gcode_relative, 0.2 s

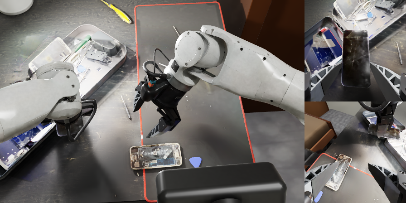R 390 64 107, -23 53 -82, 91 40 1, 79. L 423 267 83, 30 13 -95, 20 -98 -6, 70. Camera -38 73 910, 52 -3 -86, -6 -100 0

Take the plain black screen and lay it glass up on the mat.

T1 G91 G1 X0.8 Y-0.4 Z0.1 A0.0 B0.0 C0.0 S79.5
T2 G91 G1 X-4.9 Y-10.4 Z-0.6 A-0.1 B-0.1 C-3.3 S60.0
